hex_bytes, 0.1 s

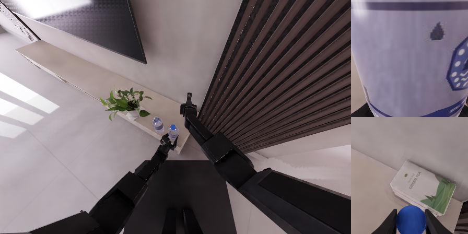R 83 575 416, 3 66 75, 100 0 -4, 28. L -15 659 236, 47 9 88, 88 0 -47, 59. Base. Camera 713, 0 87 50, 100 0 0

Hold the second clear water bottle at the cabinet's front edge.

8187FD802802808804FFF800800800800800800CF9800800800
